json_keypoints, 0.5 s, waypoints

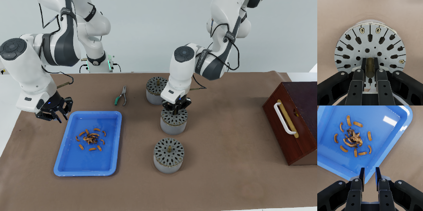R 599 -424 202, 0 0 -100, 50 -86 0, 21. L 521 49 112, 0 0 -100, 8 -100 0, 15. Camera 1037 -77 865, -59 5 -80, 5 100 3
{"right": {"points": [600.0, -424.5, 322.4, 589.1, -406.3, 202.5, 609.8, -442.0, 202.3]}, "left": {"points": [520.8, 48.7, 232.2, 522.3, 31.7, 112.1, 519.4, 66.9, 112.3]}}

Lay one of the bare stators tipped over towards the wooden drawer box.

{"right": {"points": [599.4, -424.7, 322.3, 588.5, -406.7, 202.4, 609.0, -441.9, 202.2]}, "left": {"points": [523.2, 39.2, 287.6, 523.9, 29.9, 167.6, 522.3, 49.8, 167.7]}}
